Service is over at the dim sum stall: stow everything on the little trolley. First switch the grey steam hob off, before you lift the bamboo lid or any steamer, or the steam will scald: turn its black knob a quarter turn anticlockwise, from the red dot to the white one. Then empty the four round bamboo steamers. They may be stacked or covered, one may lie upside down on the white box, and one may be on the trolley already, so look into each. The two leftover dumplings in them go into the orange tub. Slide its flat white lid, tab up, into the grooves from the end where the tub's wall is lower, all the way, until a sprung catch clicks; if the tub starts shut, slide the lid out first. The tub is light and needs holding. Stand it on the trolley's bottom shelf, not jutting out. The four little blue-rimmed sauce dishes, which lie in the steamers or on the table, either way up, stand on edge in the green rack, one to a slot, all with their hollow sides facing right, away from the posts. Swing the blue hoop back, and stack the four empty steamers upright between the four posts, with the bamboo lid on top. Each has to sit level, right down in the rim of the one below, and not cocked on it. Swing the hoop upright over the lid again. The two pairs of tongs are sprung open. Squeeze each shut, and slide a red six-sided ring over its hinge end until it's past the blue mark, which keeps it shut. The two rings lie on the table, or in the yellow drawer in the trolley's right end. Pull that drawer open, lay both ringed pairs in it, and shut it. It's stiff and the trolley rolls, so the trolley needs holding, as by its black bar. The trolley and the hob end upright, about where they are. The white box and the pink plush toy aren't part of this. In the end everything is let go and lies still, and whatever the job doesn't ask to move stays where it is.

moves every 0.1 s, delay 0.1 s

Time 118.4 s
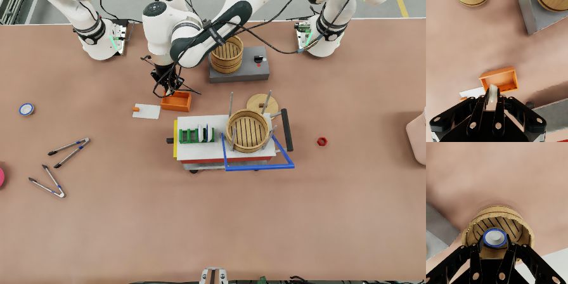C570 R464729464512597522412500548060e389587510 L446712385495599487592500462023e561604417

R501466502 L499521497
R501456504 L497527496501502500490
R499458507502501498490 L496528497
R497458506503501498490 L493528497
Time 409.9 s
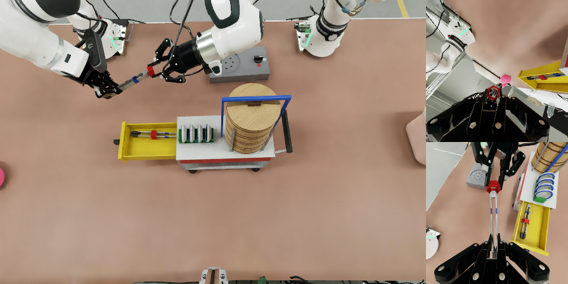C570 R414665360535593512534500406016e364561462 L442655369409542492530550419032e585576426

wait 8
R501500500
R501499501501500499490
R503499501
R504499502
R504499502
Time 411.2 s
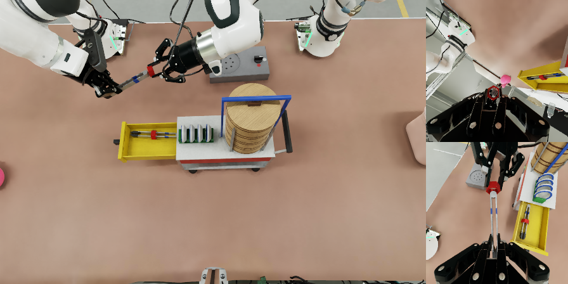C570 R414665360536593512533499406016e364561462 L442655369409542493530550419032e585576426

R505499503
R505500502
R504501502
R504502502
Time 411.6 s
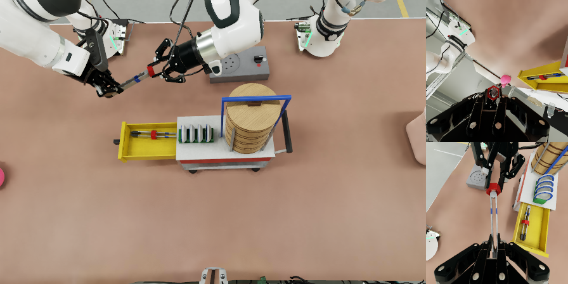C570 R415665360536592512534499406016e364561462 L442655369409542493530550419032e585576426

R503504502
R503504501
R502504501
R502503501
R502503501
R502503501
R502503501
R502503500
R502503500
R502502500
R502502500
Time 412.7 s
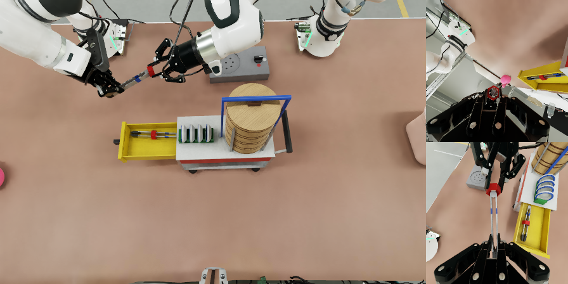C570 R416665361536592512533500406016e364561462 L442655370410542493530550419032e585576426

hold
hold
hold
hold
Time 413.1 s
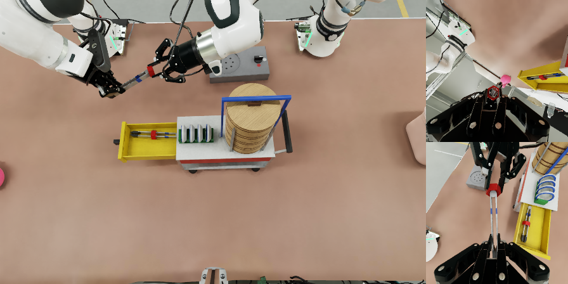C570 R416666361536592513533500406016e364561462 L442655369410542493530550419032e585576426

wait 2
R498497499499500501490
R498494499499500503490
R497492499498500506490
R497490499497500508490
R496487498496500510490
R495486498495499511490
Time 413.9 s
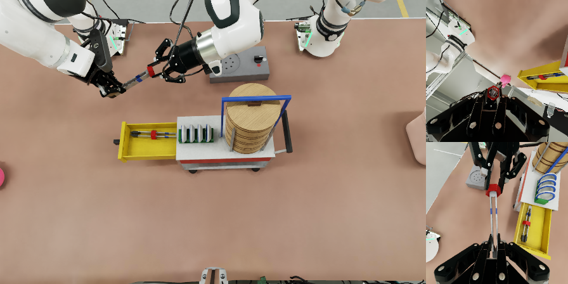C570 R417666361534593513533501406016e364561462 L442655369410542492530550419032e585576426

R495484499494499511490
R494484499494499511490
R493483499494500512490
R492483499495500512490
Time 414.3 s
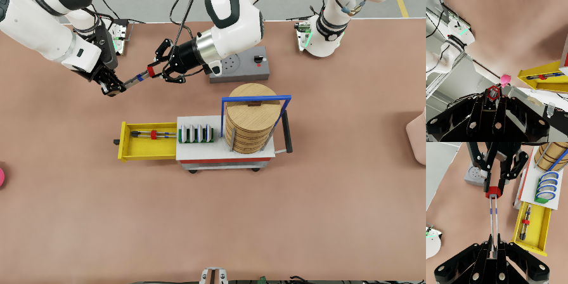C570 R417664361527596510533500406016e365561463 L442655369410542492530550419032e585576426

R492483499495500512490
R493483499495500511490
R493483499496500511490
R493483499496500511490
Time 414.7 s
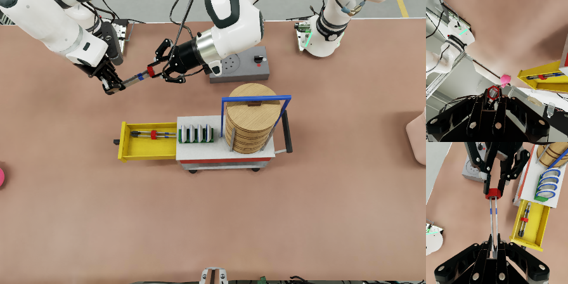C570 R418661361519598506533500406016e365562465 L442655369410542492530550419032e585576426

R493483499496500510490
R493484499496500509490
R493485499497500508490
R493486499497500507490
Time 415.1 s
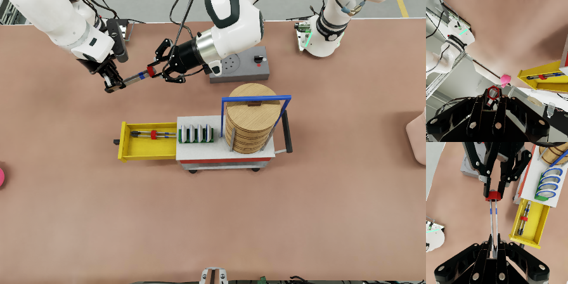C570 R418660361513599504534500406016e366562466 L442655369409542492530550419032e585576426

R493487499497500506490
R494488499498500505490
R493489499498500505490
R492489499498500505490
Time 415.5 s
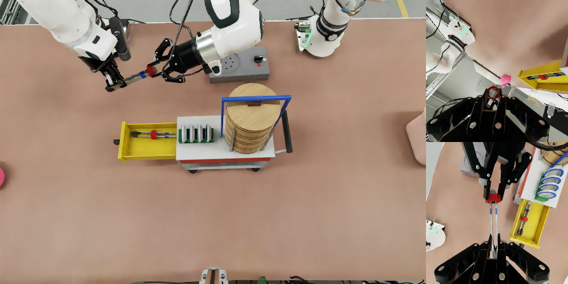C570 R419659361511599504534500406016e366562466 L442655369409542493530550419032e585576426

R491489498498500505490
R491489498498501505490
R491489498498501505490
R491489497498500504490
R492490498498500503490
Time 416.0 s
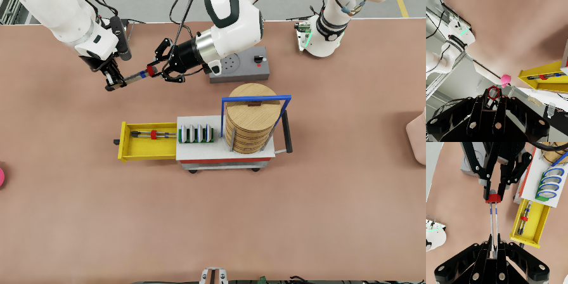C570 R419658362510599504534500406016e366562467 L442655370409542493530550419032e585576426

R493493498 L501502499
R494495499 L502503499
R496498499 L502503500
L502503500
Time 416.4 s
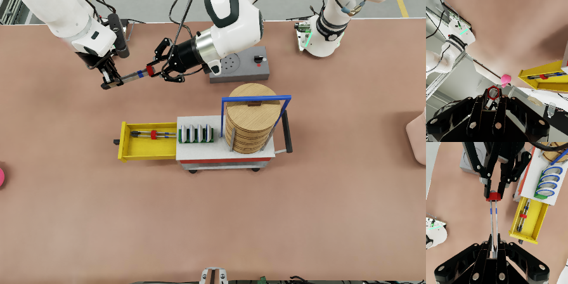C570 R417656361507600502534500406016e366562468 L442655370409542493530550419032e585576426

L502502500
R501502500 L502501499
R501502500
R501502500
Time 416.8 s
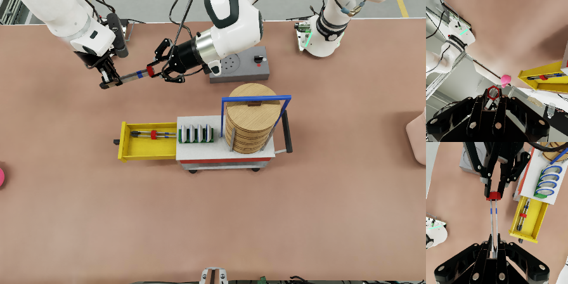C570 R417656361507600502533500406016e367562468 L442655369409542493530550419032e585576426

R501502500
R501502500
R501502500
R501502500
R501502500
R504502501
R507502502
R512502504
R515501505
R520501507
R523500508
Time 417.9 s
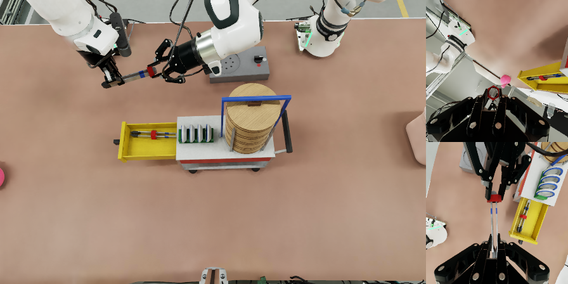C570 R419656362507600502534499406016e367562469 L442656369410542493530550419032e585577426

R525500508 L500498500
R527500509 L500498500
R527500509 L500498500
R527501509 L500498500
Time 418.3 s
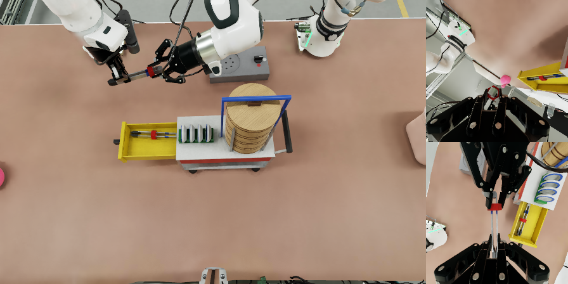C570 R424656364506600501534499406016e368562469 L442656370410542493530550419032e585576426

R523501507 L500498500
R521502506
R520503506
R520503506
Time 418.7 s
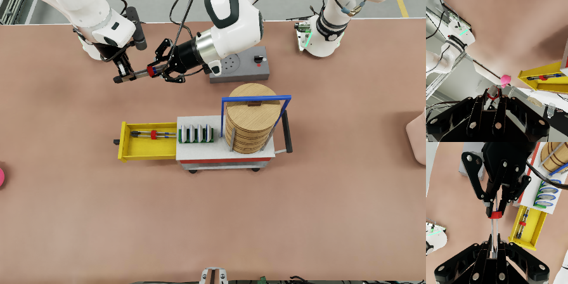C570 R428655365506600500534498406016e368562469 L442656370410542493530550419032e585576426

R518503505503500498490
R519503505503500498490
R519503505
R518503505
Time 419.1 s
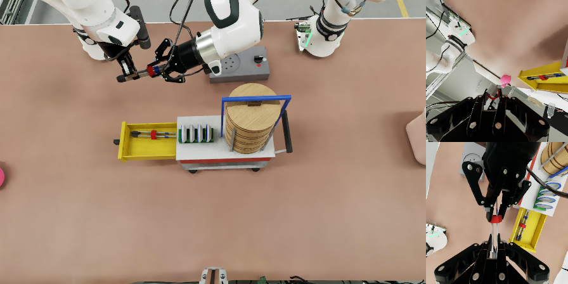C570 R430655366506600500534498406016e368562469 L442655370410542493530550419032e585576426

R516503505
R513503504
R511503503
R511503503
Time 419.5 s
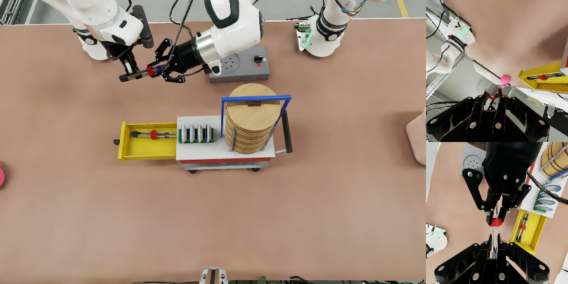C570 R432655367506600500534498406016e368562468 L442655370410542493530550419032e585576426

R511503503
R510503503
R506502502
R503501501
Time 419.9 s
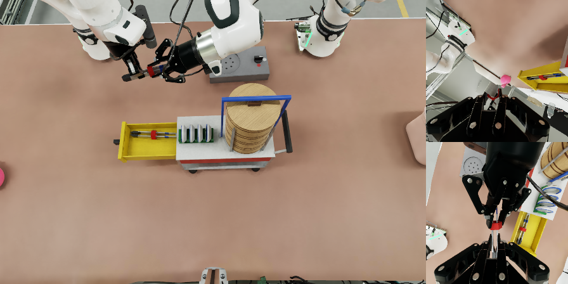C570 R434656367506600501534499406016e368562467 L442656369410542492530550419032e585576426

hold
hold
hold
R499499501
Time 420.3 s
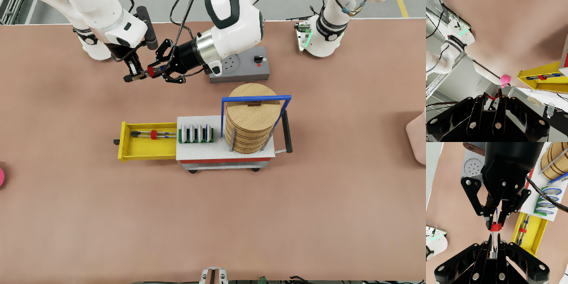C570 R435656367507600502534500406016e368562466 L442656369410542492530550419032e585576426

hold
hold
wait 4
L499499500500500500528
L499499500500500500528
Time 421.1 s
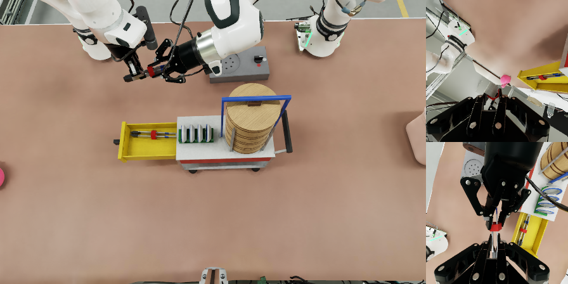C570 R435656367508600503533500406016e368562466 L442656369410542492530550419032e585576426

L500499500500500500528
L500500500500500500521
L500502500501500500507
L500504500
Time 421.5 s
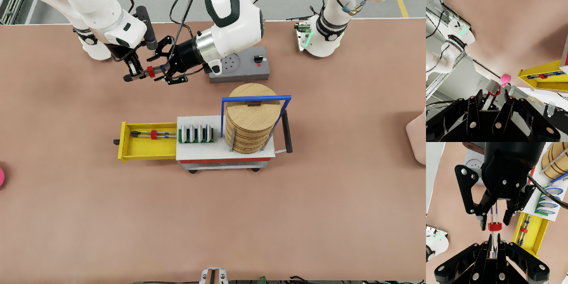C570 R435656368507600503534501406016e368562466 L442654369409542492530550419060e585576426

L500504500
L500504500
L500504500
L500504500
L500504500
L500503500
R491499496 L508498501
R483499494 L517493502
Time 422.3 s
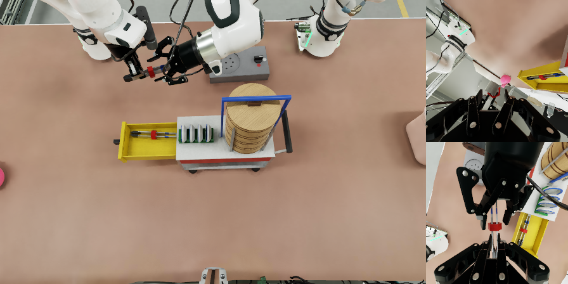C570 R435656367507600503534500406016e368562466 L442655369410542492530550419060e585576426

R471501489 L530487503498501499500
R461503485 L542481505496502499500
R461509479500502500490 L550479509490506497500
R465515474500504500490 L556480512484509495500
